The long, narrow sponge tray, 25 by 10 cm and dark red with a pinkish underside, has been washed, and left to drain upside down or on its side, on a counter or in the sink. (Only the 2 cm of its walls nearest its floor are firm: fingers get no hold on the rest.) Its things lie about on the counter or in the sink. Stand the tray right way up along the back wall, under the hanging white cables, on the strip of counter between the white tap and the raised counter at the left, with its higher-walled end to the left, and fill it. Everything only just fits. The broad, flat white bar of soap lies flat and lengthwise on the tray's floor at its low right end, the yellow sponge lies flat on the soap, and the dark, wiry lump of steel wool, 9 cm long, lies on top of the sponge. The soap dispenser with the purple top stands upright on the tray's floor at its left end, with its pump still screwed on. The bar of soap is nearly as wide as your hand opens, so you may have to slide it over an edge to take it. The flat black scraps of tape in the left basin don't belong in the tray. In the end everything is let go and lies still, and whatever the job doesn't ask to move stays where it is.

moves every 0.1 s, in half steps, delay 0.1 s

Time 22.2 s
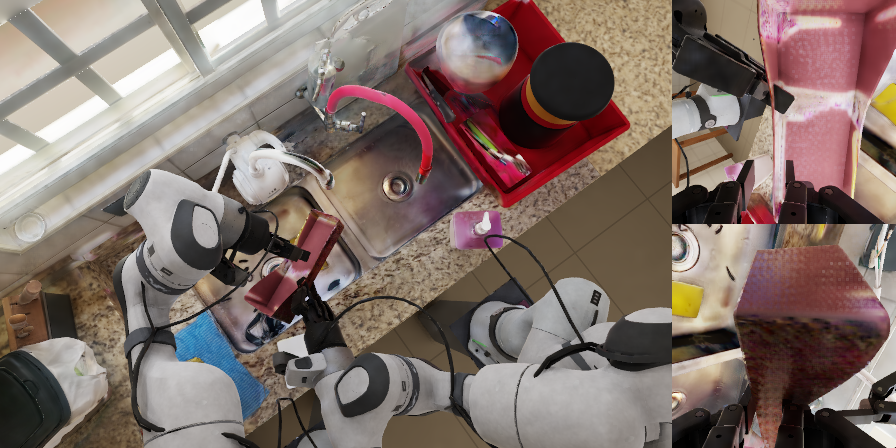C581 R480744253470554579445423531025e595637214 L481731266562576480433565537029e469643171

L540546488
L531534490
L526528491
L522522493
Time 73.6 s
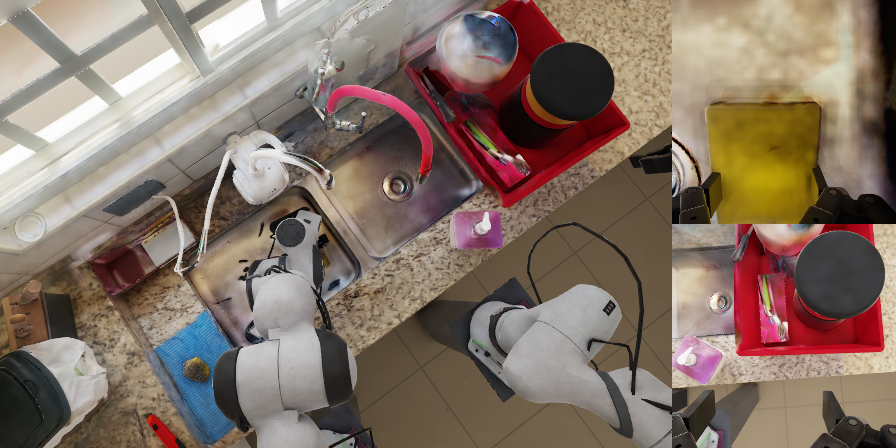C581 R638693310487597523587500550088e659672185 L478840277507600496590496544070e478679214

L498426489
L495456482
L493482478
L495496479
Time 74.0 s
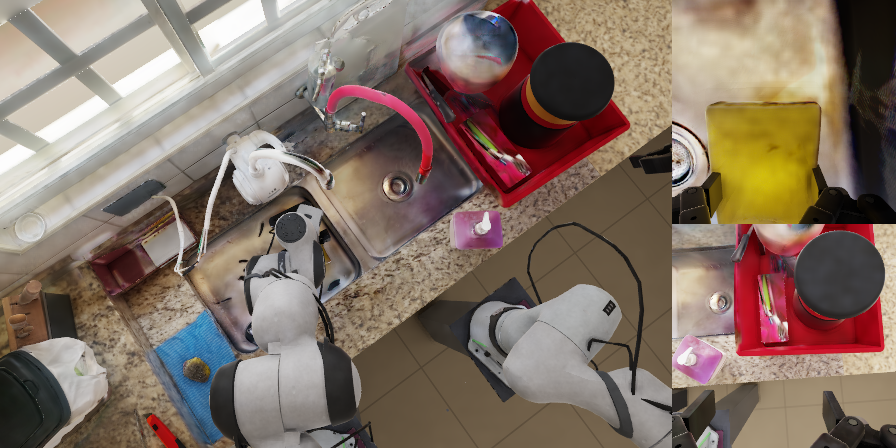C581 R638693310487597523587500550088e659672185 L478830279507600497590495544070e479673210

L494498484
L492496490
L492492497
L491492499
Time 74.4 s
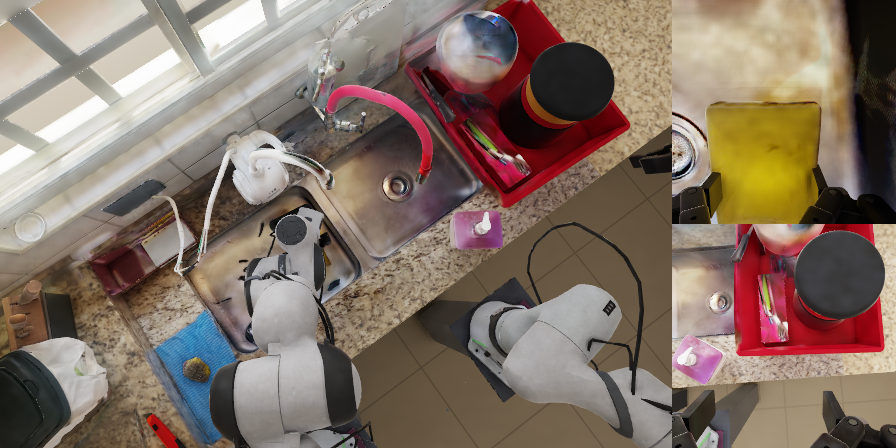C581 R638693310487597523587500550088e659672185 L479831276507600496590496544070e479672210

L493494500
L493496500
L497500501
hold
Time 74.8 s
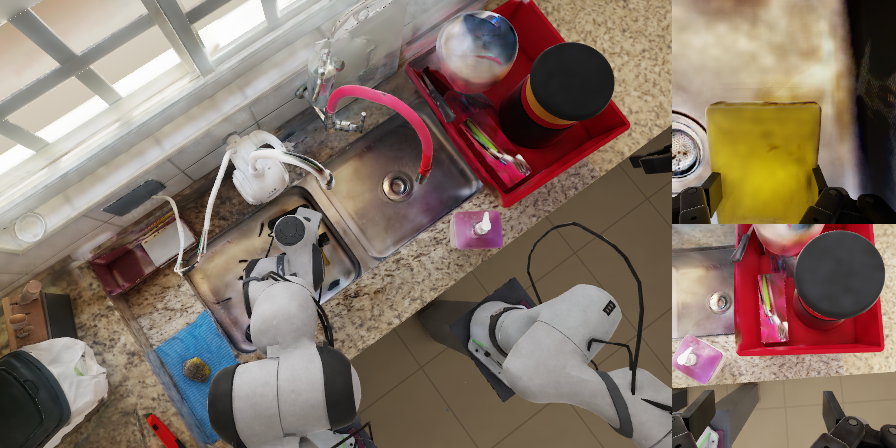C581 R638693310487597523587500550088e659672185 L478830276506600496590496544070e478671209

hold
hold
hold
hold
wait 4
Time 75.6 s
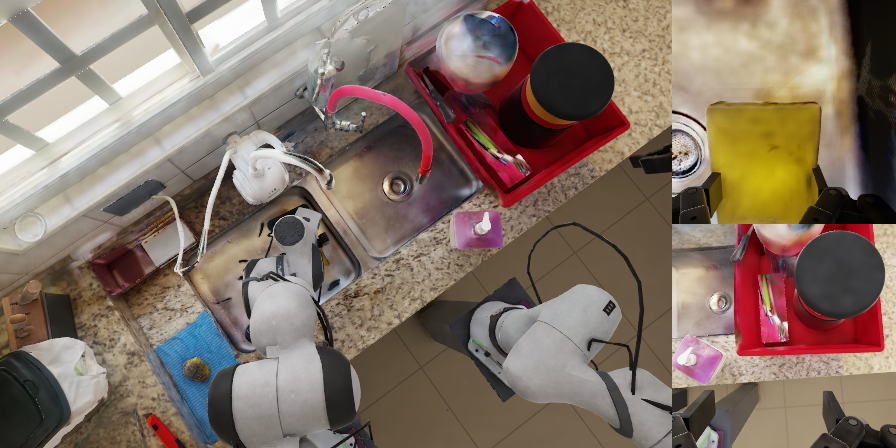C581 R638693310487597523587500550088e659672185 L477830276506600496590496544070e478671209

L486490478501486496490
L471476458502472494490
L465470452503470495490
L458456442505464496490
L458446437506458495490
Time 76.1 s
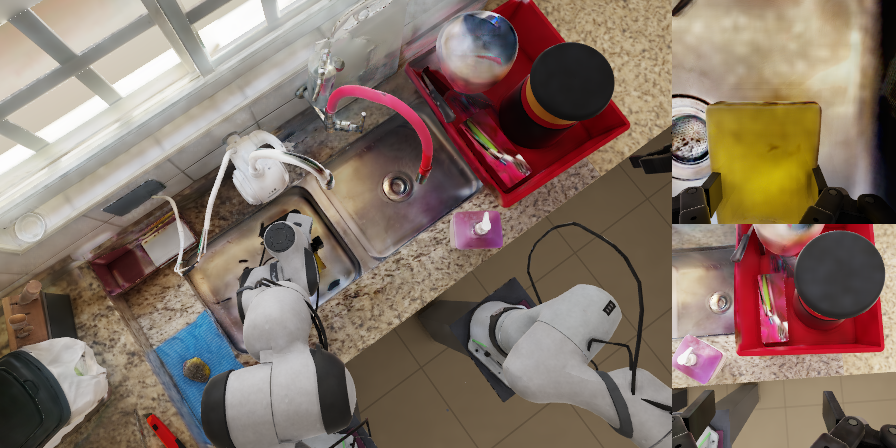C581 R638693310487597523587500550088e659672185 L473829272509600496584494553070e476669207

L470450445505462496490
L466446443506458495490
L464442443506454495490
L472452456505462496490
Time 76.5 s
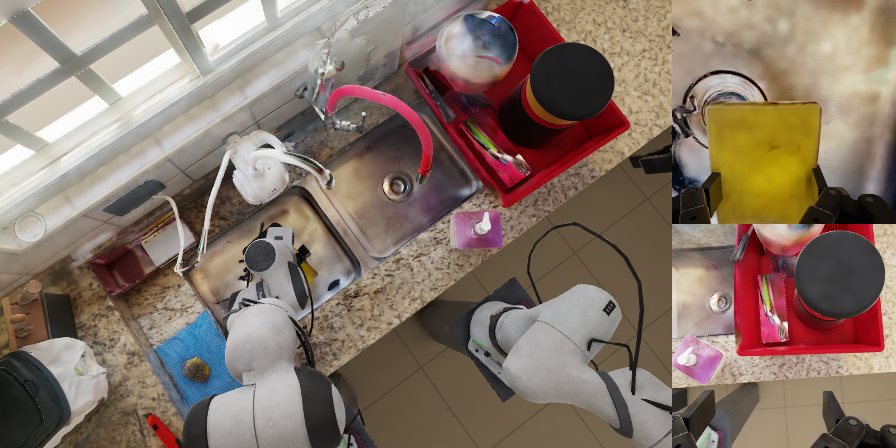C581 R638693310487597523587500550088e659672185 L467823264512599499573491568070e472663201

L467450453505460496490
L462446452507454497490
L457442449507446497490
L451440444505442496490
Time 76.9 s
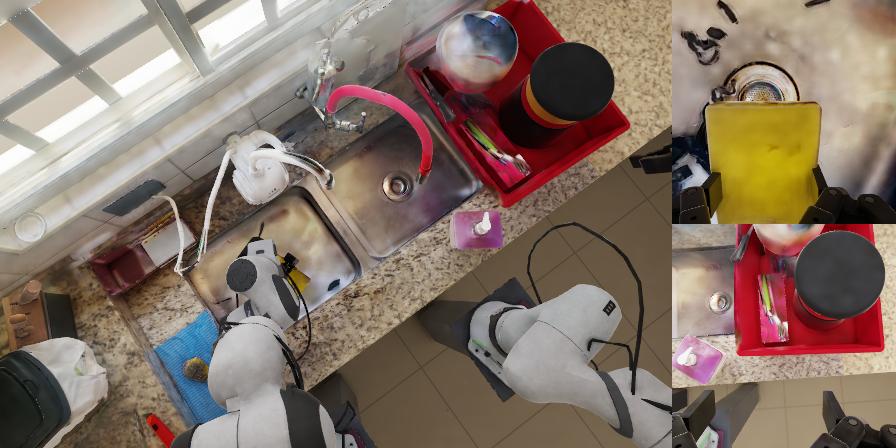C581 R638693310487597523587500550088e659672185 L461817257515599503557489581070e469657194

L446436444505442496490
L447436447506442495490
L445436450506442495490
L446438451505442496490
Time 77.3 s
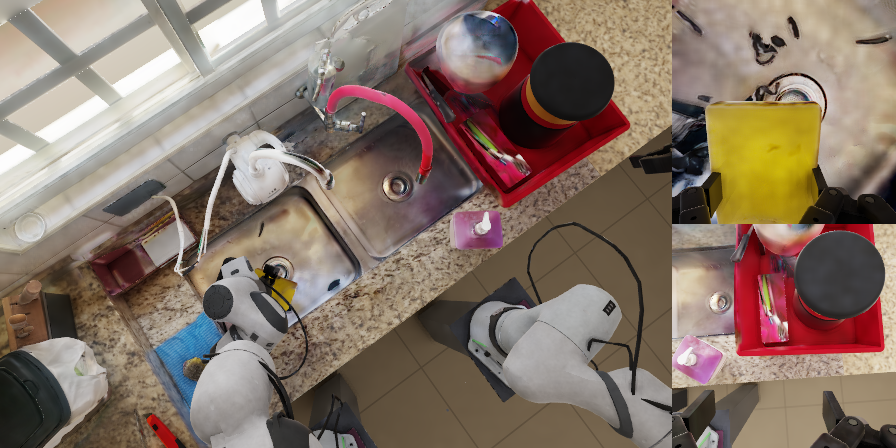C581 R638693310487597523587500550088e659672185 L453810249517598509532485594070e468651185

L441438455505442496490
L441438459503442495490
L433438466505442493490
L427438472503442492490
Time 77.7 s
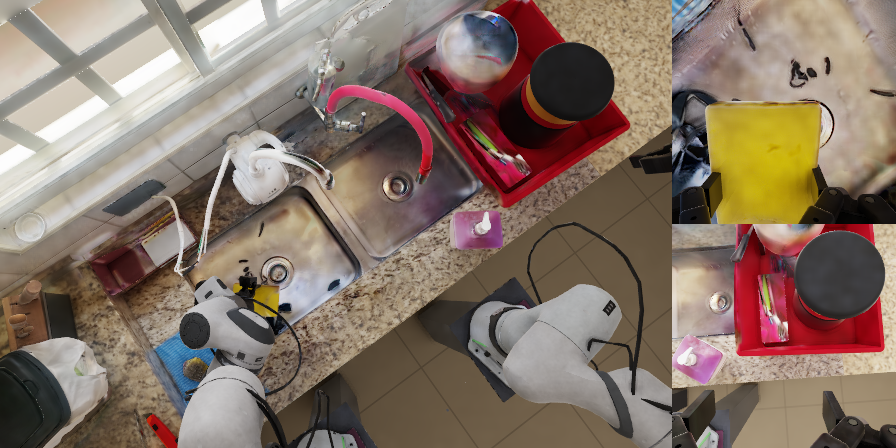C581 R638693310487597523587500550088e659672185 L443803243515597517505483598070e469646176

L445452481502458494490
L438458491502460494490
L431460501502460494490
L428464506502462494490
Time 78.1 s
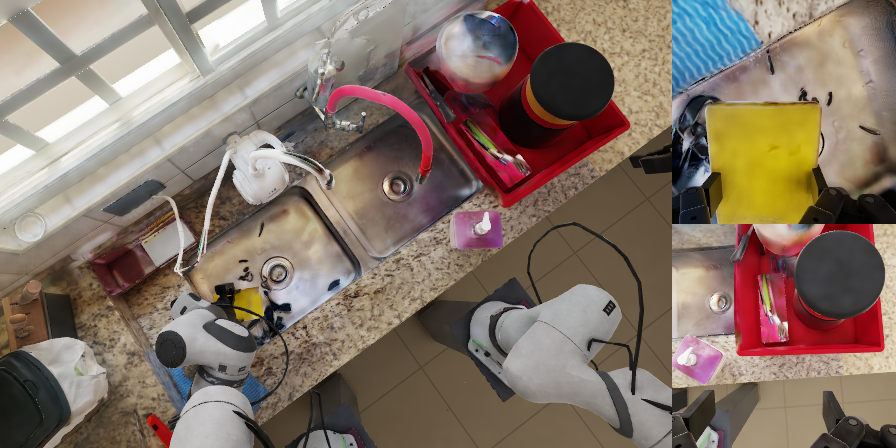C581 R638693310487597523587500550088e659672185 L433797239514597521483481597070e469643171

L416464520503464495490
L409466530503466495490
L405468536502466494490
L422478532501474496490
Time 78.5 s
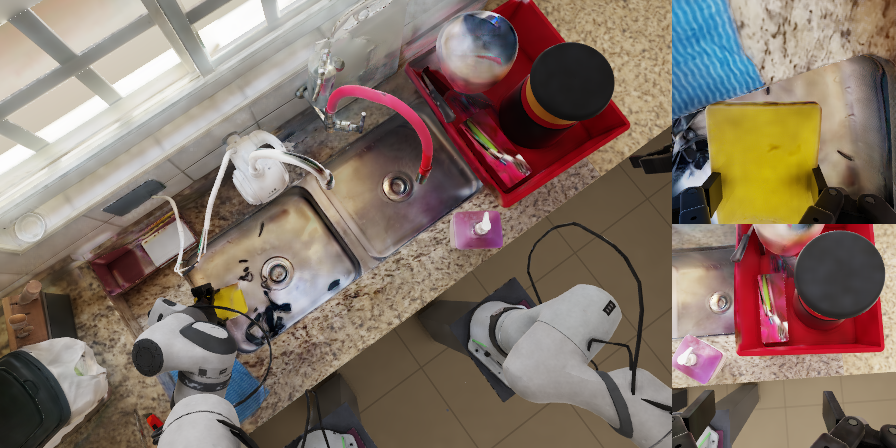C581 R638693310487597523587500550088e659672185 L423792241512596525466480592070e468643169

L420486535498476496490
L415492539498476496490
L405492544498474496490
L416496537498480496490
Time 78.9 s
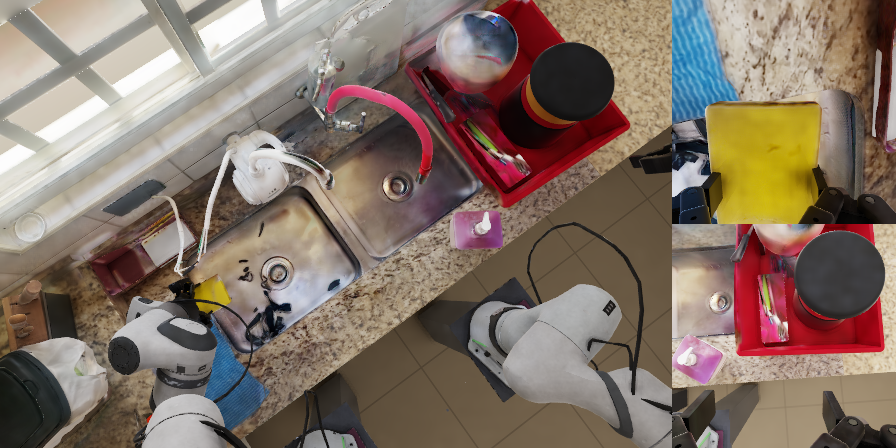C581 R638693310487597523587500550088e659672185 L413788245510595528455479587070e466644169

L418500545498482496490
L418502555498482496490
L413502567498482496490
L425504556497486498490
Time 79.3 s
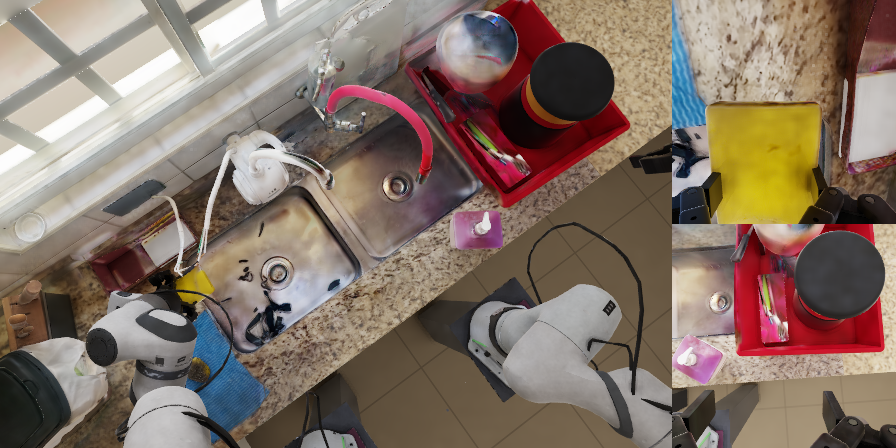C581 R638693310487597523587500550088e659672185 L403786251510595530448479583070e462646172

L430510563497490498490
L433514573496492499490
L431514586496492499490
L440514573496494499490
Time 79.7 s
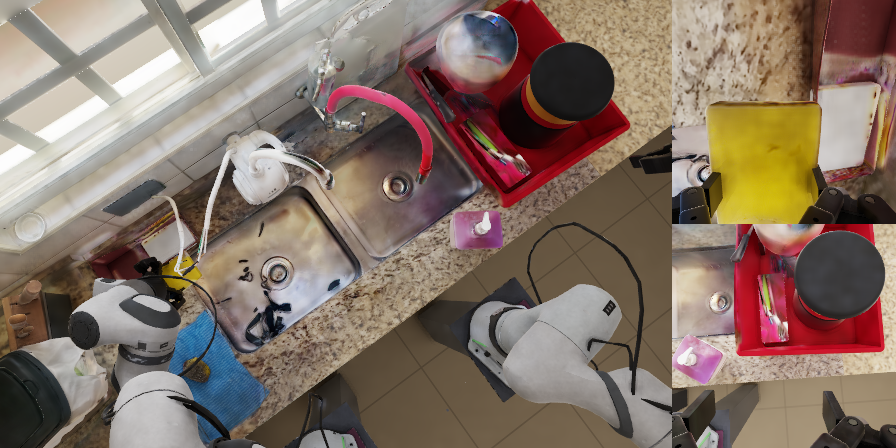C581 R638693310487597523587500550088e659672185 L395785259509595531444480580070e457650177

L441518579496496499490
L442520581494496501490
L440520587494496501490
L447518577494496501490
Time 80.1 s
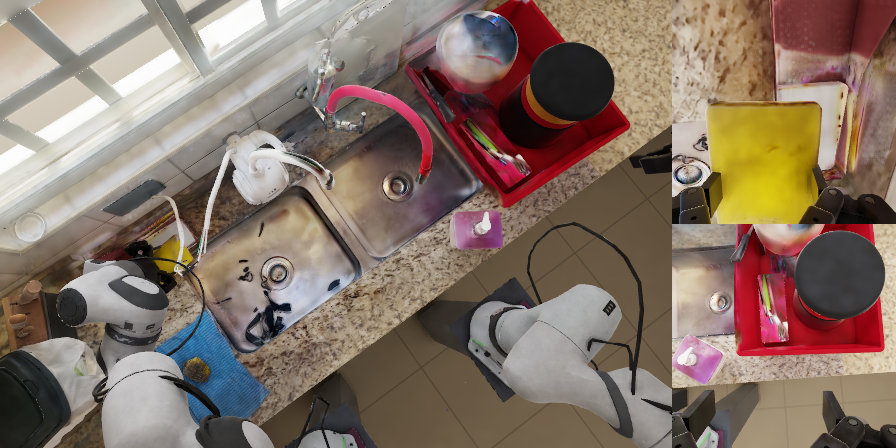C581 R638693310487597523587500550088e659672185 L389785269510595531443480580070e453656182

L454534563494496501490
L460544548493496503490
L465550537495496504490
L469548532495498504490
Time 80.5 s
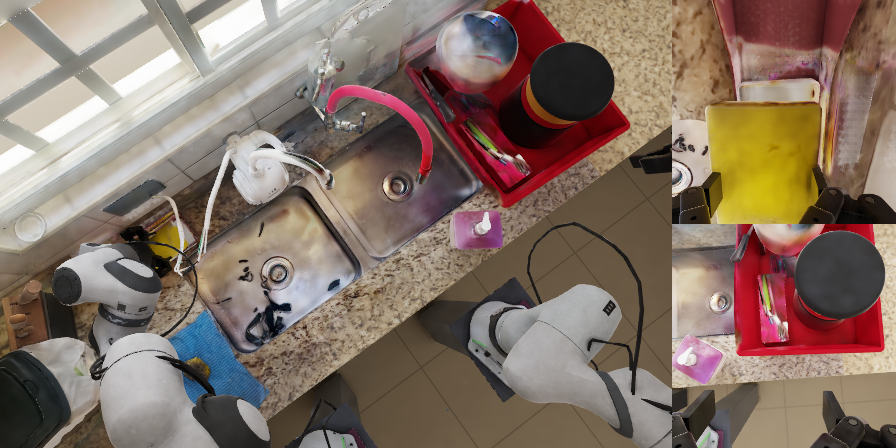C581 R638693310487597523587500550088e659672185 L386788278510595531443481580070e450662188

L471540528495498504490
L473532525495496504490
L477528523497496505490
L482526519497496505490
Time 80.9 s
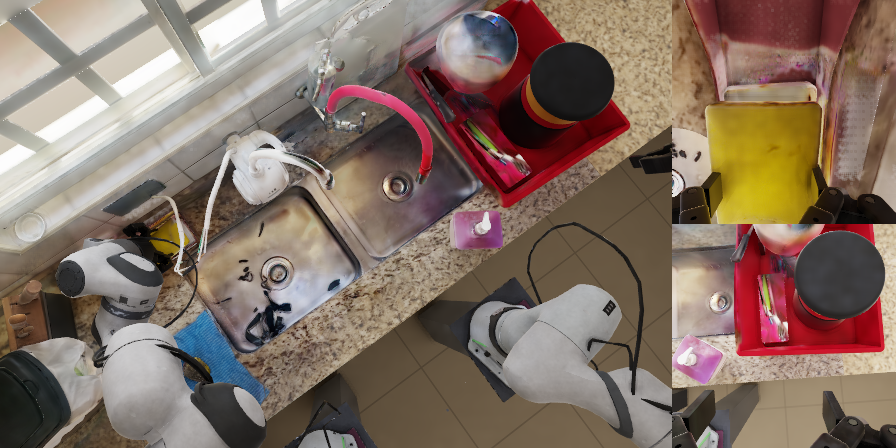C581 R638693310487597523587500550088e659672185 L385793280511595530443481580070e447666191

L483526518497496505490
L483528518497496505490
L480524518497496505490
L479520517498496506490
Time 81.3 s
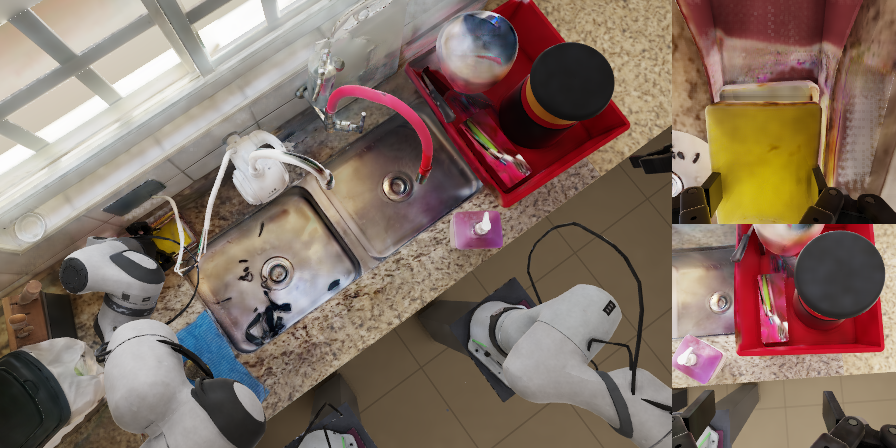C581 R638693310487597523587500550088e659672185 L385796281512595529443482580070e447668192

L478514514498496506490
L478510514498496506490
L479508512498496506490
L479508512498496506518
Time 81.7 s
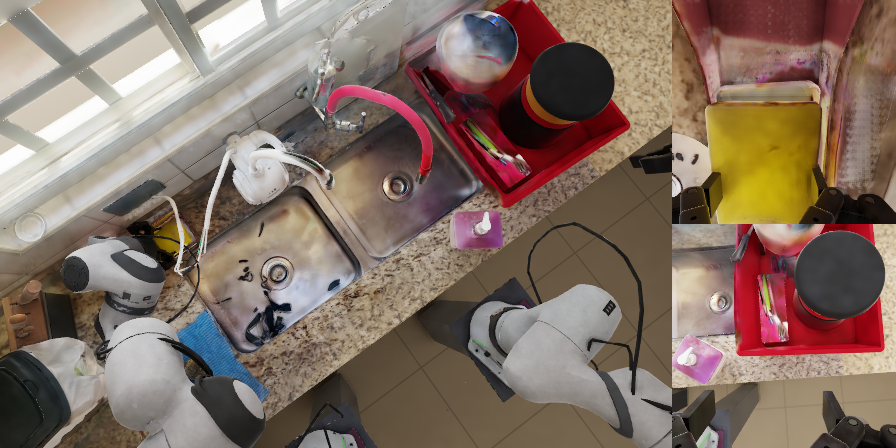C581 R638693310487597523587500550088e659672185 L385797282512595529443482580070e446669193

L482510509498496506518
L485510507498496503518
L491506503499498502512
L496502499
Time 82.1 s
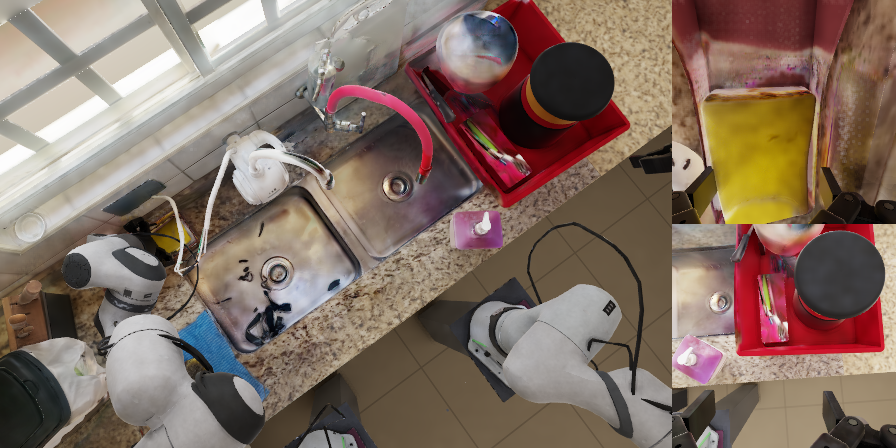C581 R638693310487597523587500550088e659672185 L383798283509595529442481580087e446670194

hold
L502496497
L502496497
L504496498
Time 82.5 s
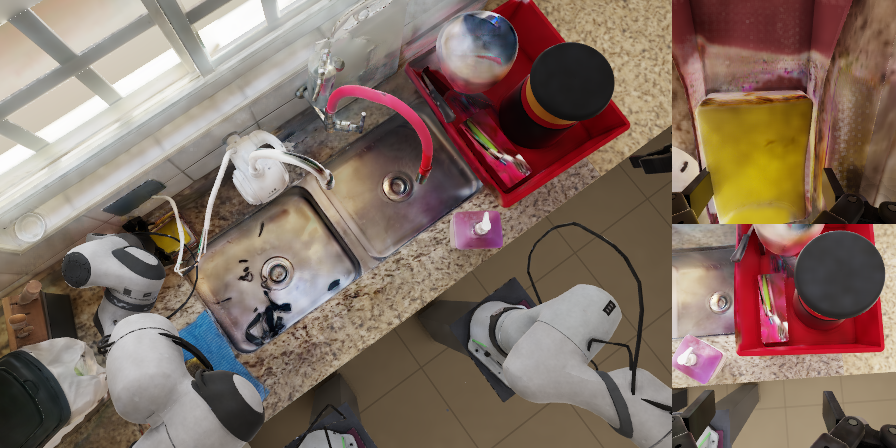C581 R638693310487597523587500550088e659672185 L382798283509595529442481579088e446671194

L504496498
L504496498
L504496498
L502496497
L502498497
L502498497
L502498497
L502498497
L502498497
L502498497
L502498497
L502500497
L503500495
L503500495
L502500497
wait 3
L500458478
L498414457
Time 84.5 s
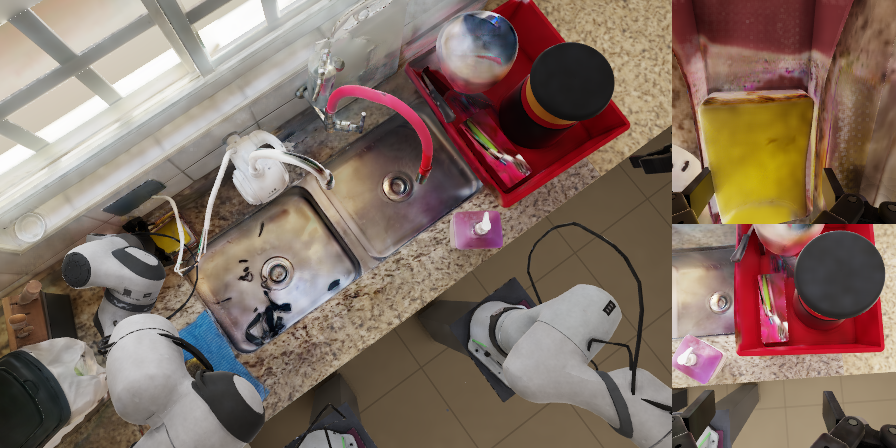C581 R638693310487597523587500550088e659672185 L382798283509595529442481579088e446669193

L505414429
L516428409
L528456396
L528480413
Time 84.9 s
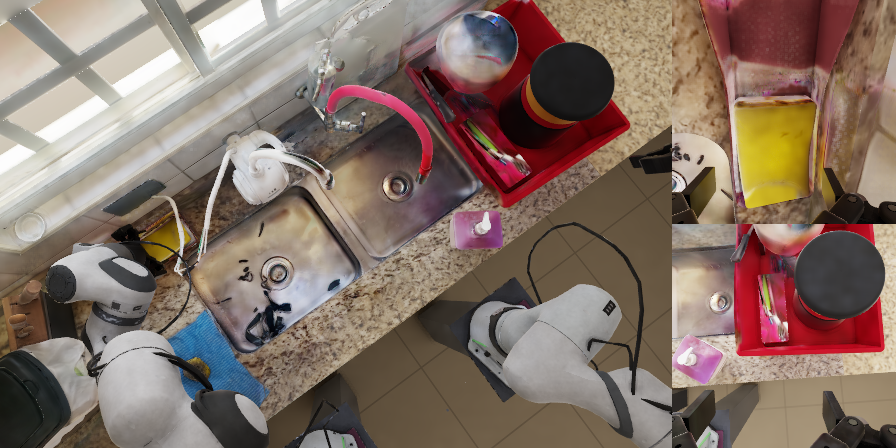C581 R638693310487597523587500550088e659672185 L381787275508595529441481579088e449662188

L532492418500506500500
L533494421501508503500
L533494416501510503500
L525494432502508504500
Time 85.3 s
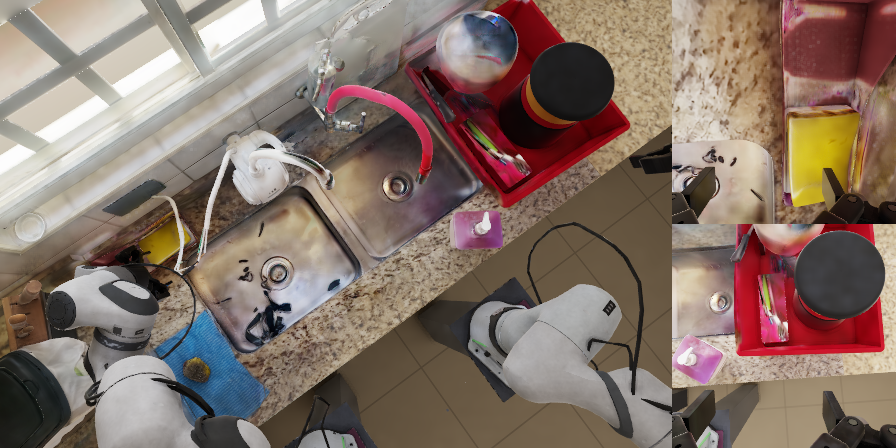C581 R638693310487597523587500550088e659672185 L386786261510596526443484581088e453655181

L529494430500514507486
L533494428496522509486
L539498422493528510488
L544498418490536515500
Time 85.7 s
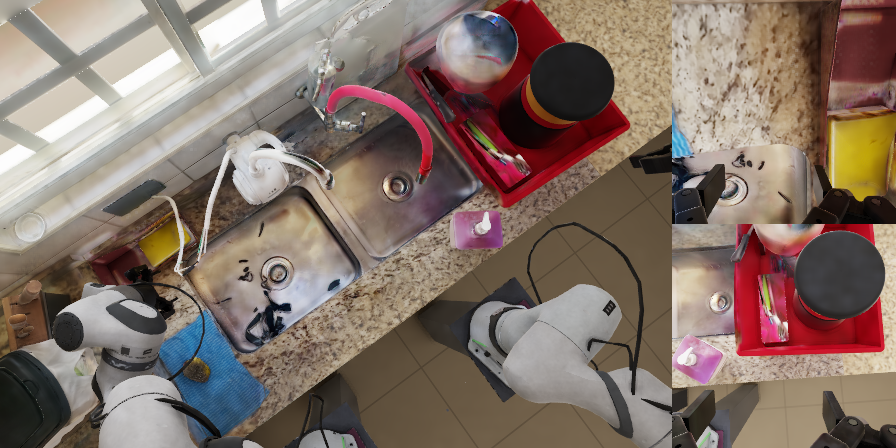C581 R638693310487597523587500550088e659672185 L391786250511597523449485585075e457650176

L547500418487542515500
L536498440491536513500
L538498444490538515500
L538500441489542516500
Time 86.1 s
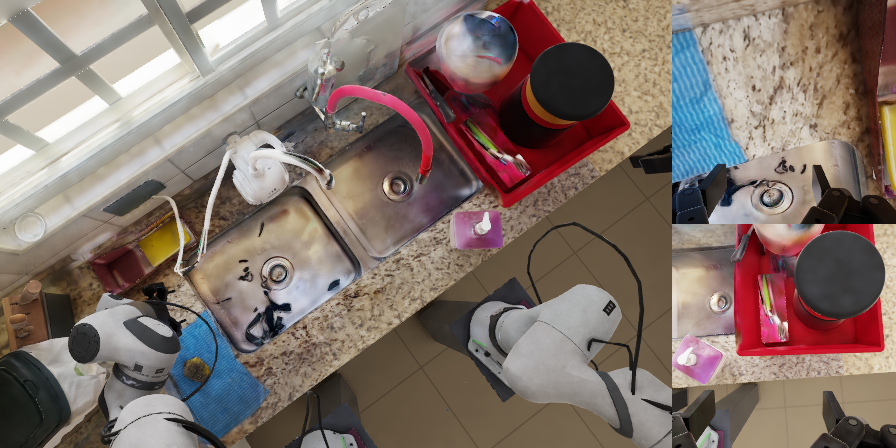C581 R638693310487597523587500550088e659672185 L398787238510598514465490593074e461646171

L530500453491534513500
L530500445491534513500
L529500437491538513500
L524500441493536514500
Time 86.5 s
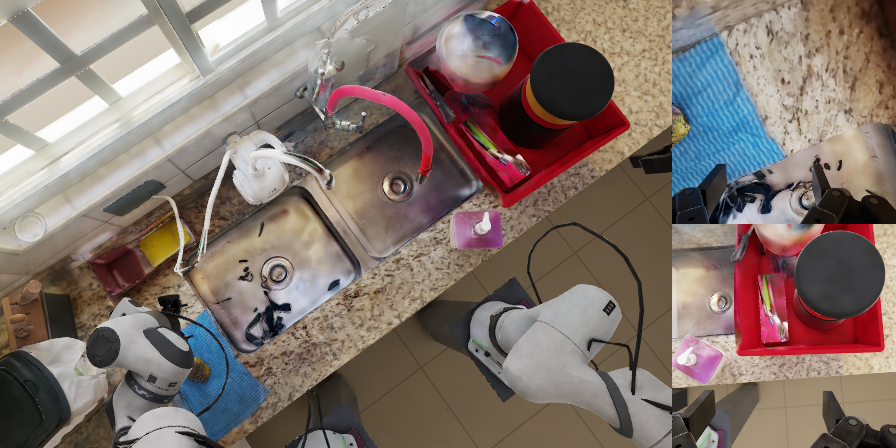C581 R638693310487597523587500550088e659672185 L404788228507600506483495598074e465643167

L518500435494534513500
L514500427494532513500
L510502422494532513500
L505500440496526509500
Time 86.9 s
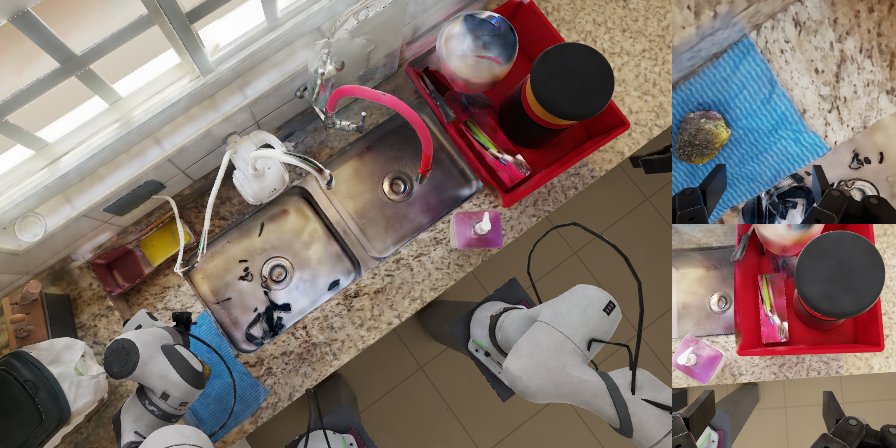C581 R638693310487597523587500550088e659672185 L408789217503600499499501600074e469641162

L498498450497520508500
L489496459500516507500
L484496463500514507500
L482496466501512506500
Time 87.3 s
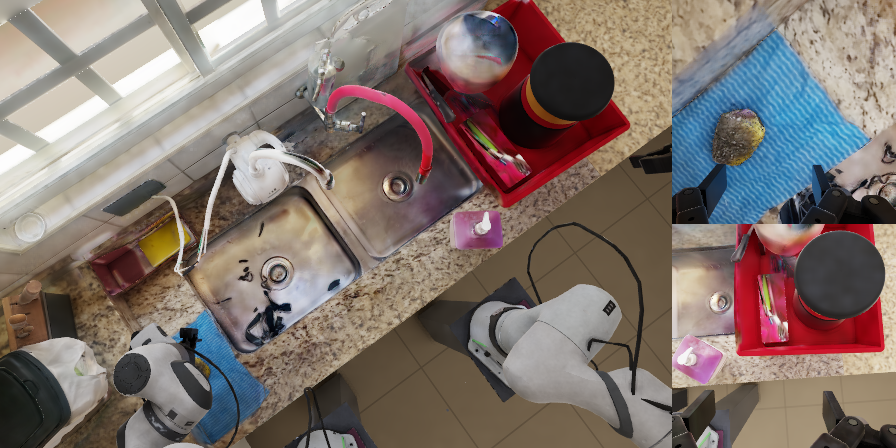C581 R638693310487597523587500550088e659672185 L409790207500600495507505600074e471639158

L482496470501512506500
L481496478503510507500
L481496482503508507500
L481496485504508505500
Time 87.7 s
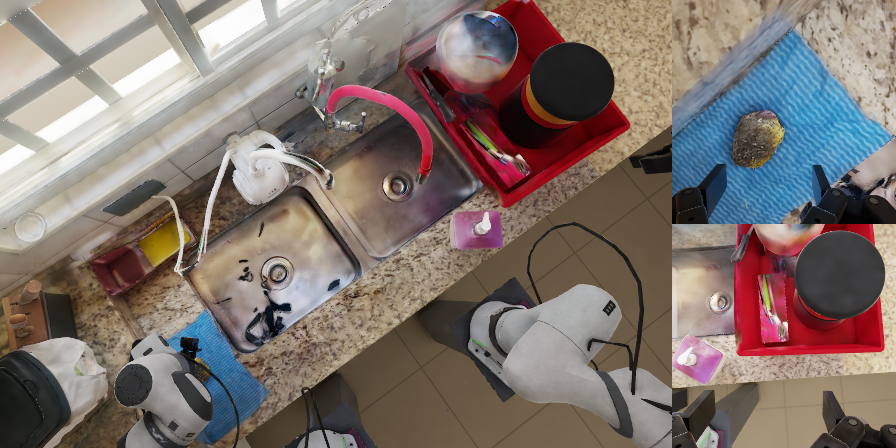C581 R638693310487597523587500550088e659672185 L409791202499600494511506599074e472639156

L480496486502508504500
L480496486502508504500
L480496491501508506500
L481496496504506505500
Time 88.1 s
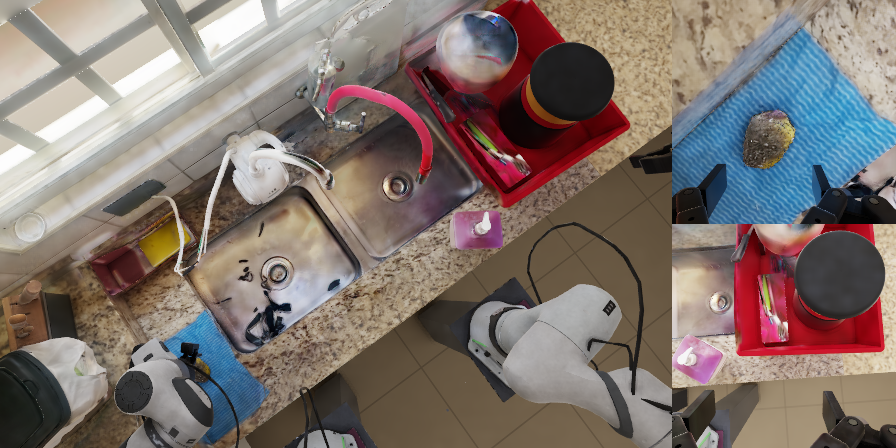C581 R638693310487597523587500550088e659672185 L409791199499600494513506599074e472638155

L482494502504504505500
L482494505504504505500
L482494505502504504500
L482494505502504504500
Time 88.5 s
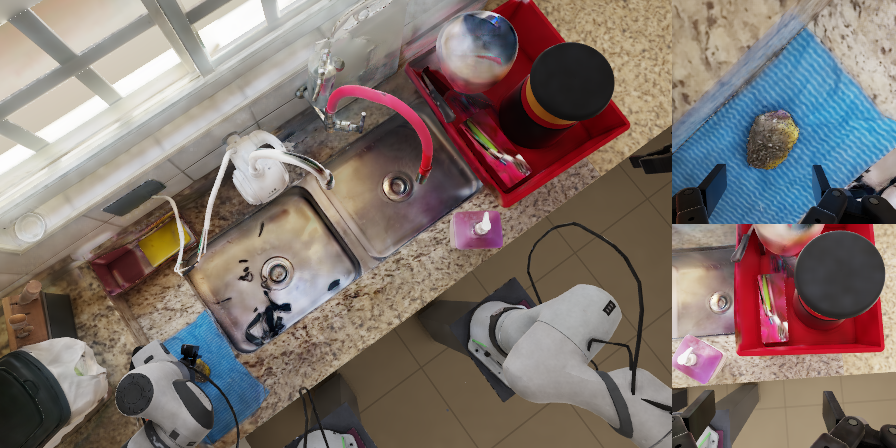C581 R638693310487597523587500550088e659672185 L409791198498600494514506599074e472638155

L485496504
L488496504
L492498504
L495500504
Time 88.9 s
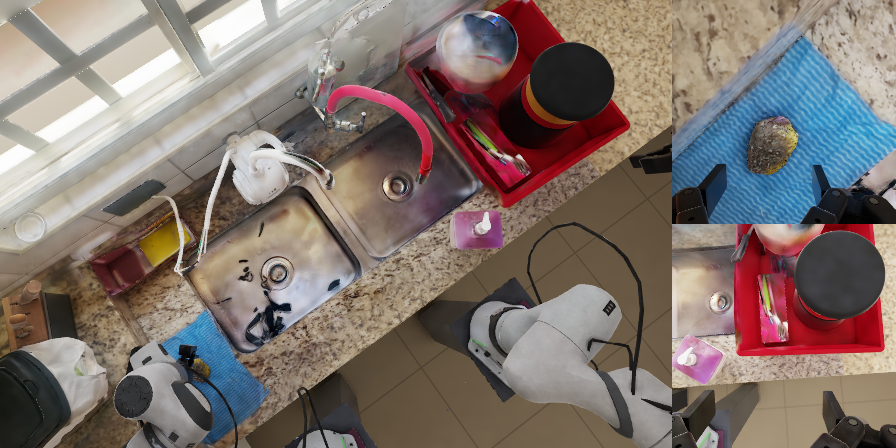C581 R638693310487597523587500550088e659672185 L407790198497600495515505599074e472638154

L497500505
L497500505
L498500503
hold
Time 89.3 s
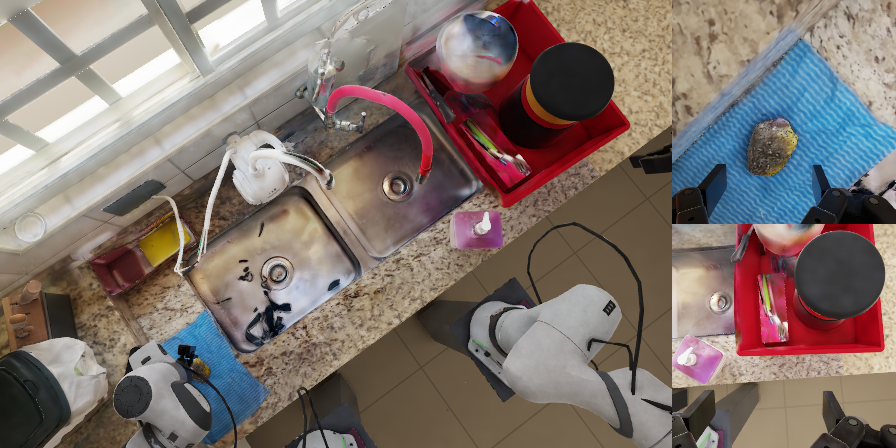C581 R638693310487597523587500550088e659672185 L407790198496600495515505599074e472638154

hold
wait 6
L495532494497506501500
L490560490495514504500
L487568491497516505500
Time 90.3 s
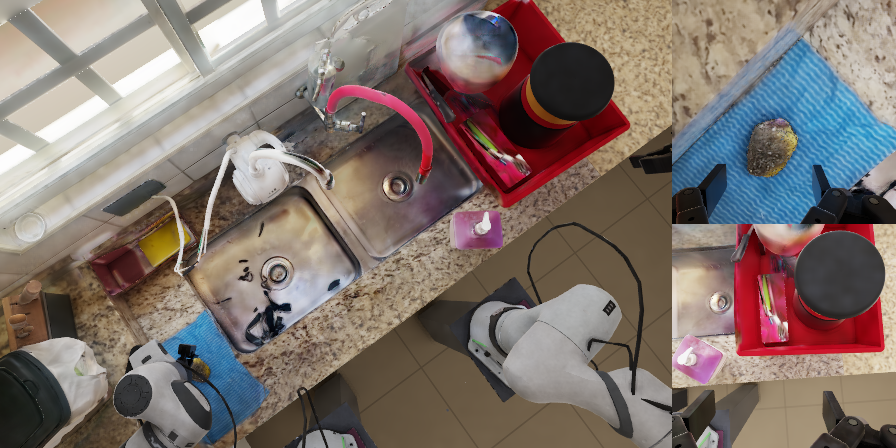C581 R638693310487597523587500550088e659672185 L407791198496600494517506598074e471639156

L489578495498514503500
L491578496501508503500
L488556499501506503500
L487534501
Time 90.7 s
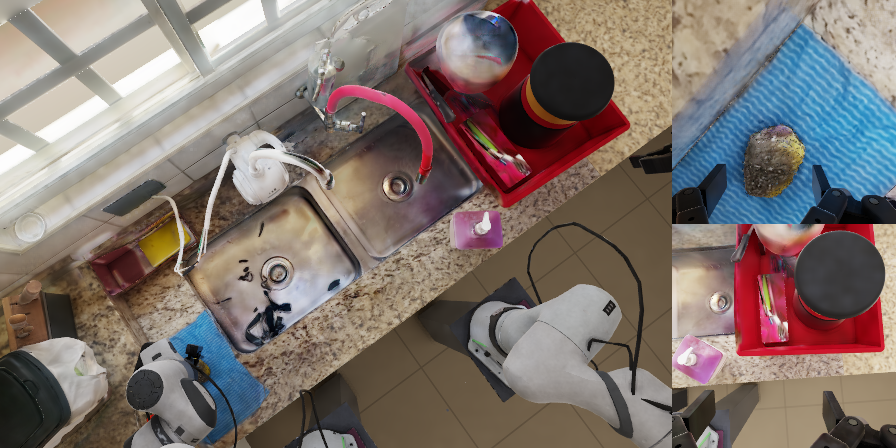C581 R638693310487597523587500550088e659672185 L407801197495600492522508597074e464642162

L488514504
L488502504
L491498503504502505460
L493498500503500502460
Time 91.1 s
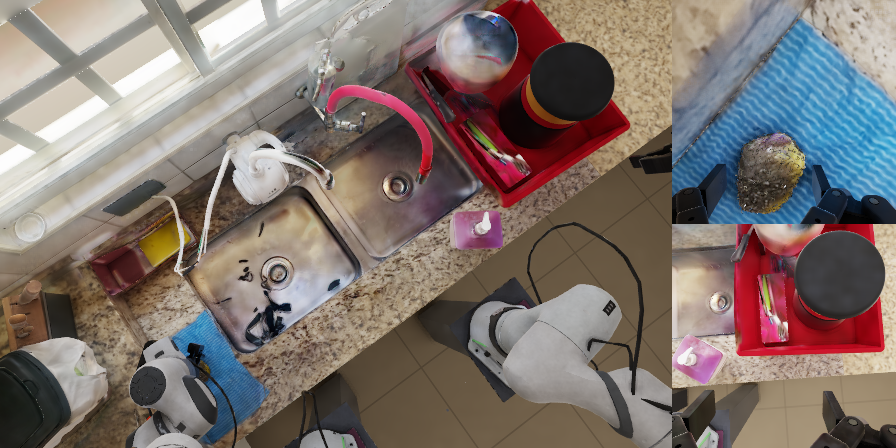C581 R638693310487597523587500550088e659672185 L406805197495600492523509597072e461644165

L498500496502500501460
L502500497502500501460
L504500498500500500460
L507502497500500500460
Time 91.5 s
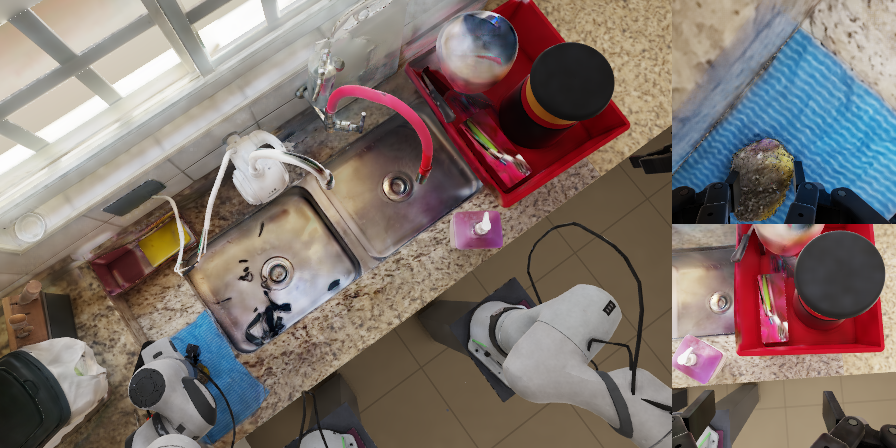C581 R638693310487597523587500550088e659672185 L404804197494600493523508597043e461644165

L507502497500500500460
L506502499500500500460
L506500499
L504500501
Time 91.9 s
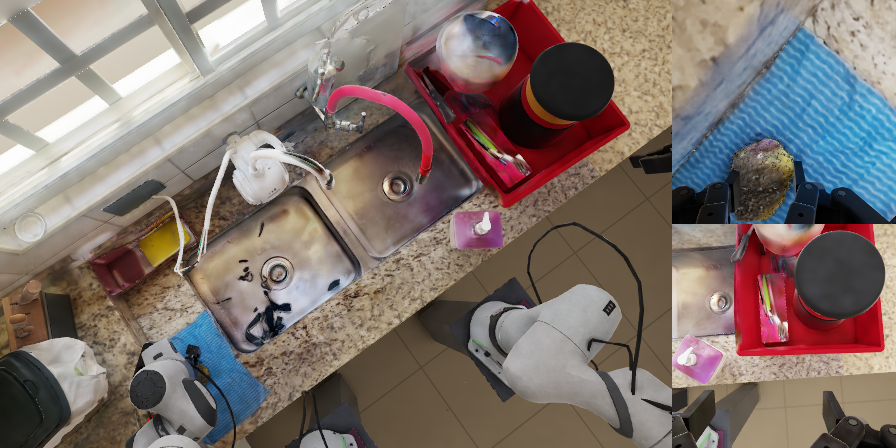C581 R638693310487597523587500550088e659672185 L405805197494600493523508597043e461644165

L503500502
hold
L510454507
L517408514
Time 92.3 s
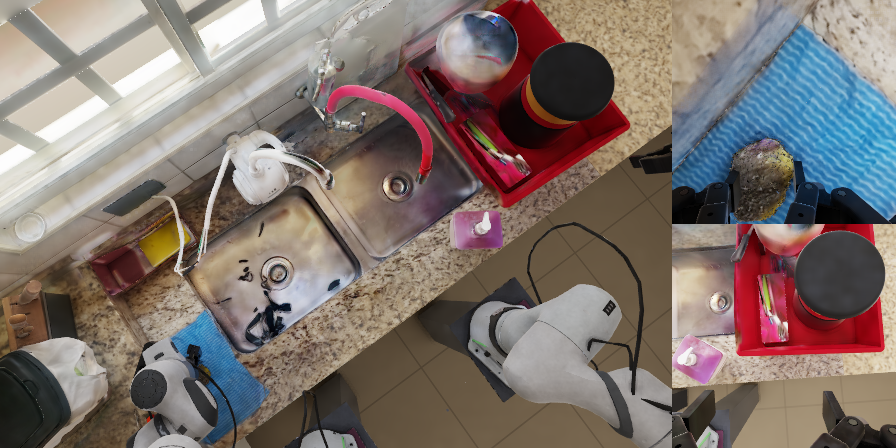C581 R638693310487597523587500550088e659672185 L405805197494600493524508597043e462644165

L516410511
L515424506
L512452496
L512476489
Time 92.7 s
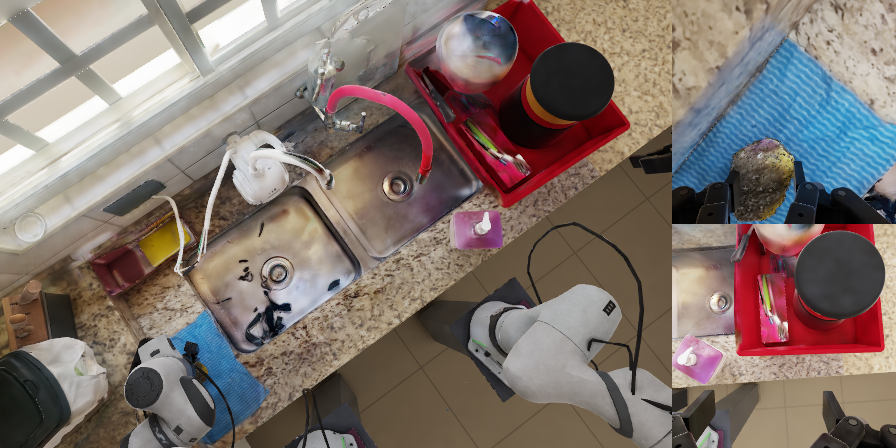C581 R638693310487597523587500550088e659672185 L406796200493600494525508597043e467640160

L510488490
L507490493
L503490495
L501490498
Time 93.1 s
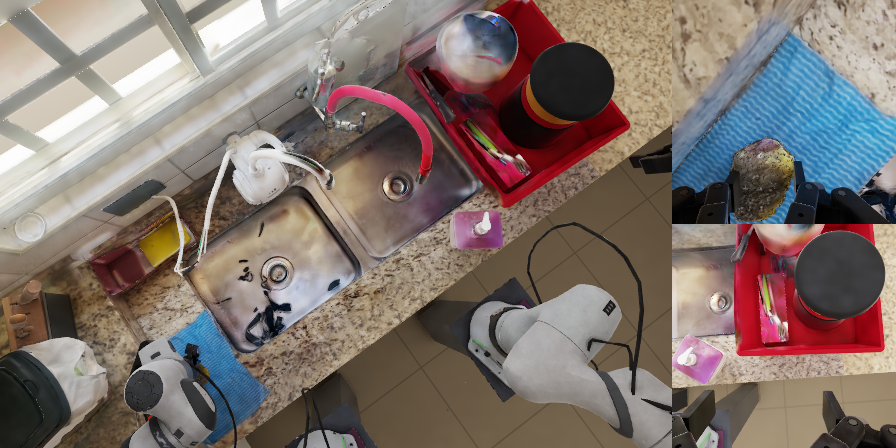C581 R638693310487597523587500550088e659672185 L407794198494600493524508597043e469640157

L500492500
L500496500
hold
hold
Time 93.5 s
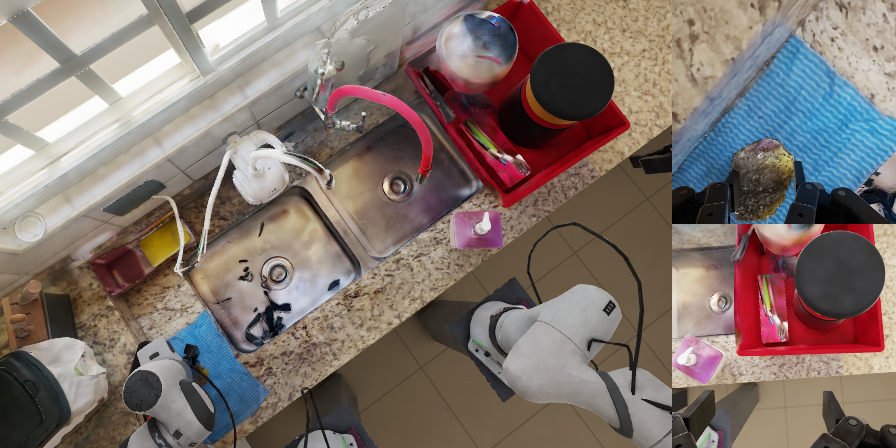C581 R638693310487597523587500550088e659672185 L407793198494600493523508597043e470639156

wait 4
L491496530504490498490
L485492560507482497490
L479488587508474496490
L481492577505480496490
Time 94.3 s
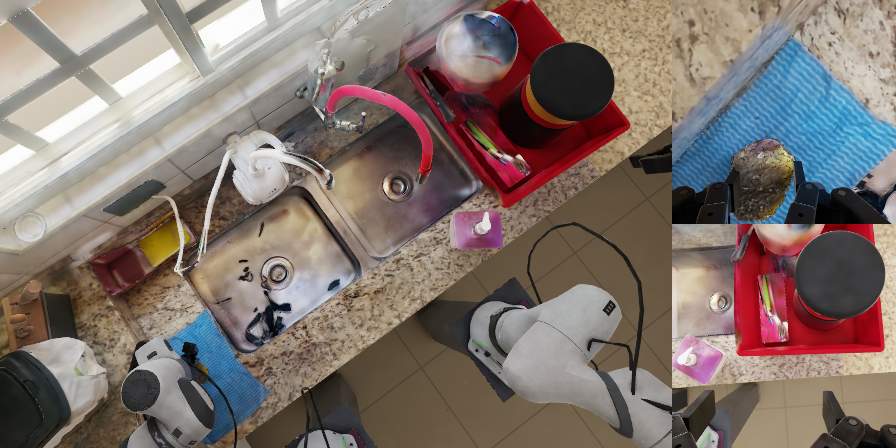C581 R638693310487597523587500550088e659672185 L407792201494600495518506598043e470639157

L478496585506476495490
L476498588507472493490
L473500593507468493490
L468498599507464493490
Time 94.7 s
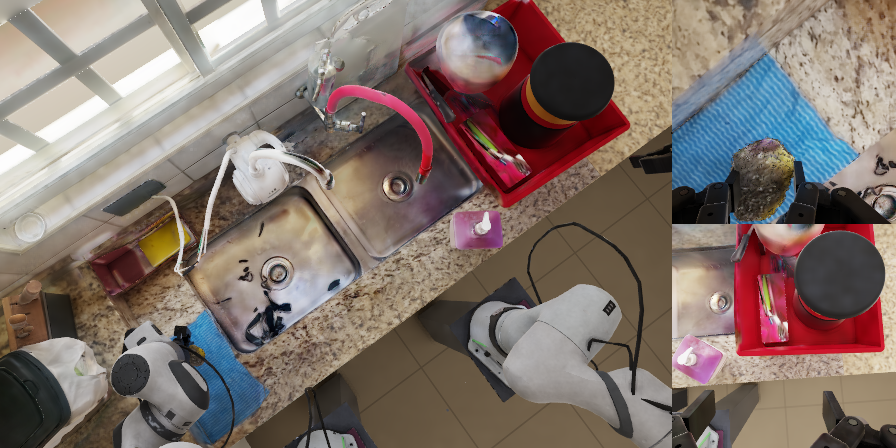C581 R638693310487597523587500550088e659672185 L404789212496600499506502600043e470640160

L466496606508462491490
L470500593508468491490
L467498594508464491490
L465498597511460491490
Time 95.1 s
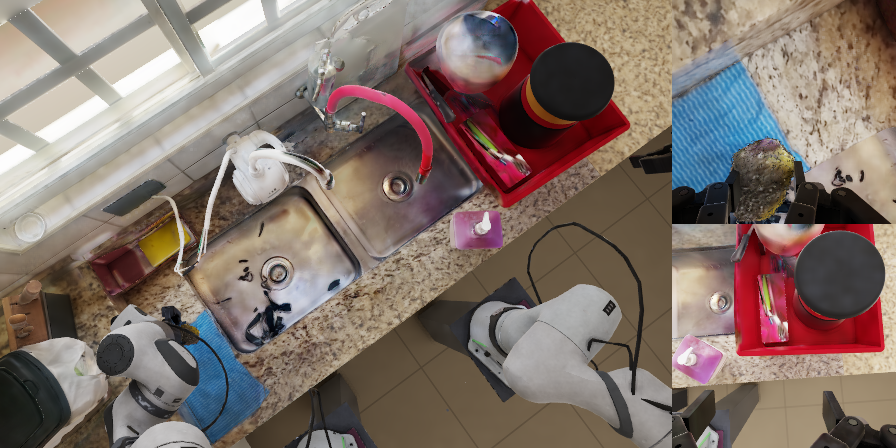C581 R638693310487597523587500550088e659672185 L401786224498600503488497599043e468642164

L470500579508468491490
L468498582510464492490
L466498588511460491490
L461496599511458491490
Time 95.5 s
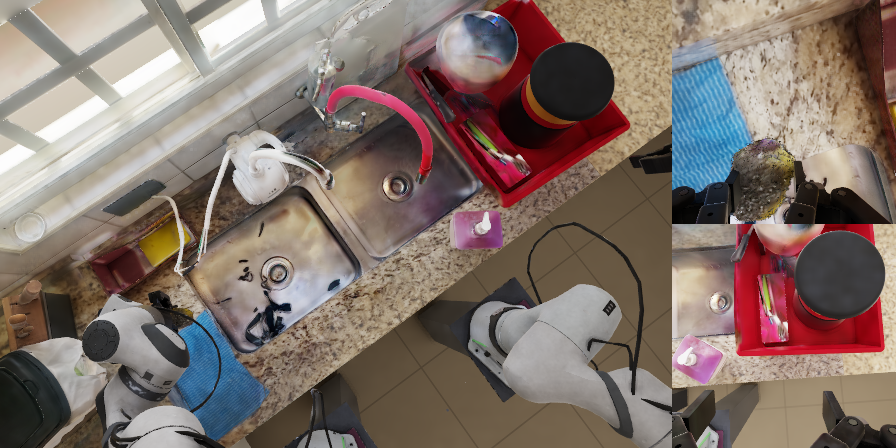C581 R638693310487597523587500550088e659672185 L397784234500600507471493595043e465644168

L460496608511458491490
L463500600510464492490
L461506602508470491490
L460510604507476493490
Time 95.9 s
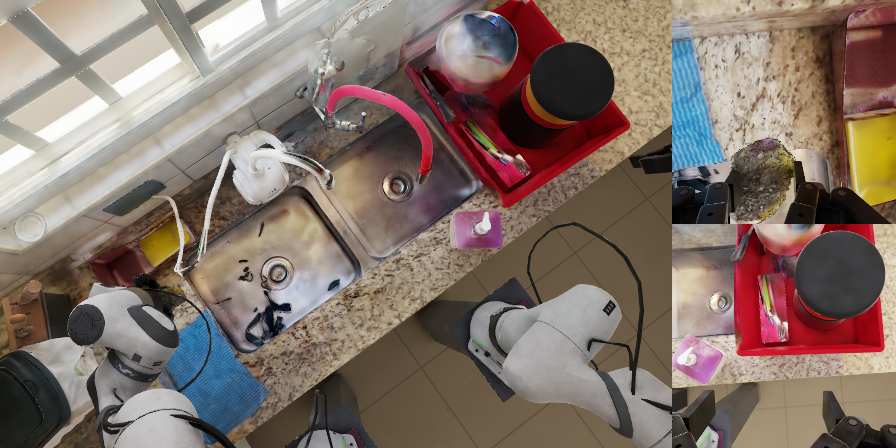C581 R638693310487597523587500550088e659672185 L392781246500599513452489587043e463646173

L456512610507478493490
L466514588506484495490
L467520591503490495490
L464522594502494497490
